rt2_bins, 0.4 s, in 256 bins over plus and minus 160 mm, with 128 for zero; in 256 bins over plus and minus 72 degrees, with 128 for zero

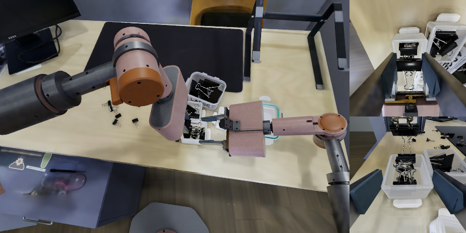R 480 -126 45, 0 90 -44, 100 0 1, 64. L 477 -67 90, 0 -24 -97, 100 -1 0, 31. Camera 293 -95 569, 39 11 -91, 13 -99 -6

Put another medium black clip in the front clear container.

0 128 128 128 128 128 128 61 128 126 109 128 128 129 172
